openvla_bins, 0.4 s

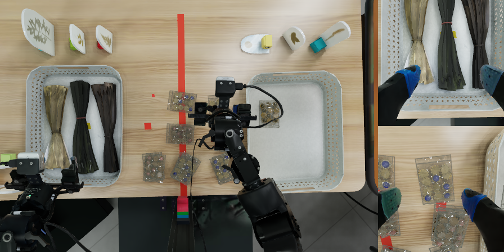R 85 -51 786, 3 -33 94, 100 3 -2, 68. L -316 83 697, -1 -58 82, 100 0 1, 69. Camera 855, 1 0 -100

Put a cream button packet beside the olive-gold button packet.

128 128 137 128 128 128 188 128 128 128 128 128 128 187
